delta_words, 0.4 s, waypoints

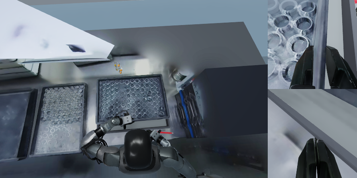R 114 1035 70, -67 48 57, 65 0 76, 0. L 1 991 139, 79 60 14, 17 2 -99, 15. Camera 1053, 1 93 37, 100 -1 0

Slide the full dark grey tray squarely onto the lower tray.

R right 1 up 5 away 7 tipaway 2 cw 1 L right 14 up 2 near 66 tipnear 6 cw 4 tipright 3 close 15
